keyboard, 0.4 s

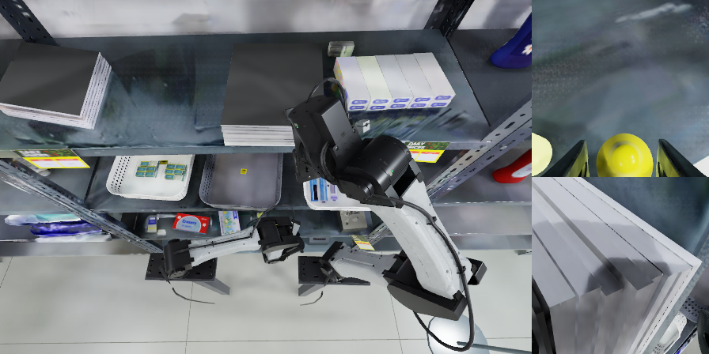R 59 459 332, -24 62 74, 19 78 -59, 98. L 98 1201 349, 33 60 73, 91 0 -41, 43. Camera 1241, -1 89 46, 100 2 0

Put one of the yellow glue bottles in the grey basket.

R> d12 f6 s22 i1 q2 L> d1 f1 x43
